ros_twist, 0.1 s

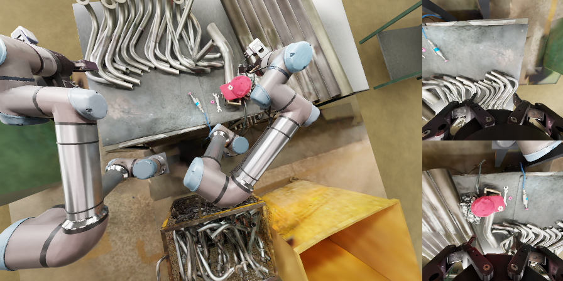R 374 -371 415, 48 -2 -87, 3 100 -1, 88. L 464 349 454, 46 1 -89, 6 100 4, 88. Camera 37 -23 992, 5 -12 -99, -24 -97 11

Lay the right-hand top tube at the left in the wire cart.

right_twist: {linear: {x: 0.000, y: 0.000, z: 0.000}, angular: {x: 0.00, y: 0.00, z: 0.00}}
right_gripper: {position: 0.088}
left_twist: {linear: {x: 0.286, y: -0.020, z: -0.043}, angular: {x: 0.12, y: 0.12, z: -0.17}}
left_gripper: {position: 0.088}
